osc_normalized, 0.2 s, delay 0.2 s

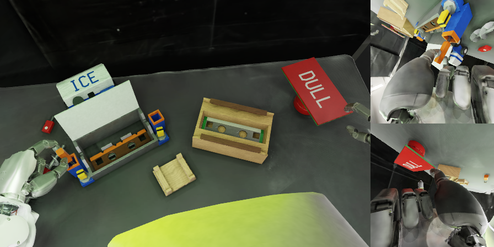R 428 -414 137, 64 22 -74, -73 -14 -67, 37, tips -49 -71 200, -47 -117 200, -25 -78 96, -5 -80 91, 14 -87 81. L 453 295 119, 47 -52 -71, 84 52 17, 13, tips -43 83 193, -43 105 193, -26 76 99, -5 79 94, 13 84 83. Camera 167 43 784, 44 -7 -90, -16 -99 0

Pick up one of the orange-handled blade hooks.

[0.000, 0.000, 0.000, 0.000, 0.000, 0.000, 0.20, 0.000, 0.000, 0.000, 0.000, 0.000, 0.000, 0.000, 0.000, 0.000, 0.000, 0.000, 0.000, 0.000, 0.000, 0.000, 0.000, -0.002, -0.020, 0.000, 0.001, 0.000, 1.00, 0.000, 0.000, 0.000, 0.000, 0.000, 0.000, 0.000, 0.000, 0.000, 0.000, 0.000, 0.000, 0.000, 0.000, 0.000]
